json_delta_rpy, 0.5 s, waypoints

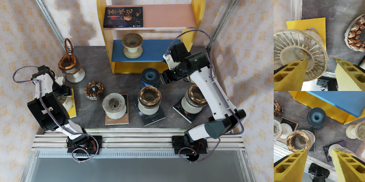R 272 -174 282, 35 16 -92, 43 -90 0, 56. L 251 446 110, 10 2 -99, 25 -97 1, 57. Camera -177 -13 949, 48 1 -87, 0 -100 -1

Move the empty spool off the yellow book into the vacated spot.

{"right": {"position": {"x": -0.2, "y": -0.1, "z": 0.1}}, "left": {"position": {"x": 3.8, "y": 2.4, "z": -16.5}, "rotation": {"roll": 0.9, "pitch": -1.2, "yaw": 0.8}, "grip": 0.58}}
